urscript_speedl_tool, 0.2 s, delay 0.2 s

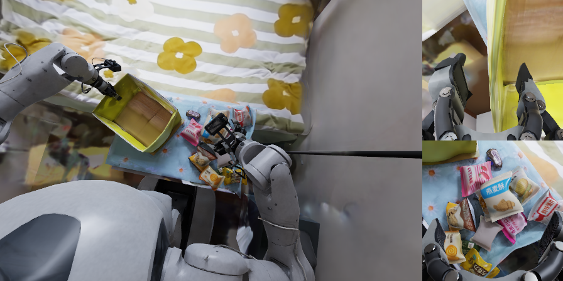R 35 612 114, -45 74 50, 74 0 67, 121. L -470 772 335, 8 99 -7, 82 -11 -56, 58. Camera 868, 0 99 14, 100 0 0

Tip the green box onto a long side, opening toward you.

speedl(in_tool([-0.044, -0.045, -0.004, 0.11, -0.08, -0.17]), a=5) # right
rq_move(0) # right
speedl(in_tool([0.002, 0.000, -0.001, 0.00, 0.00, 0.00]), a=5) # left
rq_move(255) # left
